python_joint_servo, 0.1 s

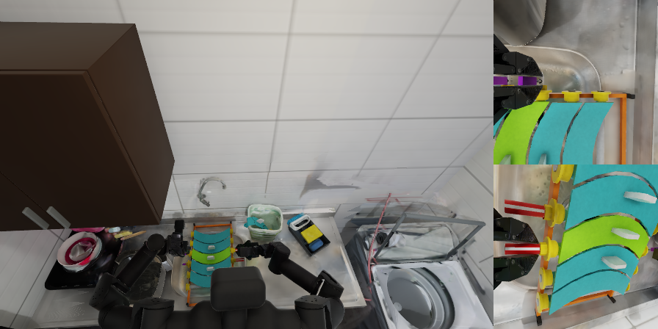R joints -31 -36 59 -99 13 21 37, 452 -4 43, 32 58 -75, 90 7 44, 16. L joints -29 55 -34 -100 121 56 68, 423 299 84, 23 2 -97, 6 -100 -1, 13. Camera -107 -14 1352, 70 -3 -72, -1 -100 3
right.servo_j([-0.547, -0.634, 1.036, -1.721, 0.218, 0.365, 0.644])
right.gripper.move(0.016)
left.servo_j([-0.498, 0.967, -0.591, -1.748, 2.103, 0.980, 1.180])
left.gripper.move(0.013)

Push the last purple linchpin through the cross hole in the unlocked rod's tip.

right.servo_j([-0.547, -0.634, 1.036, -1.721, 0.219, 0.366, 0.645])
right.gripper.move(0.000)
left.servo_j([-0.485, 0.970, -0.587, -1.755, 2.089, 0.969, 1.167])
left.gripper.move(0.000)
